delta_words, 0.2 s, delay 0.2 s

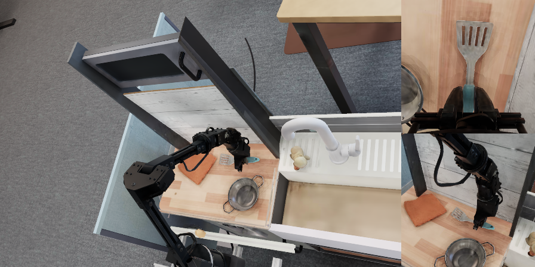R -378 876 427, -1 100 0, 15 1 99, 16. Camera 913, -46 75 48, 86 52 0

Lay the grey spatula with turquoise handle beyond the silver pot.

R right 11 down 22 near 2 tipnear 1 cw 2 close 16
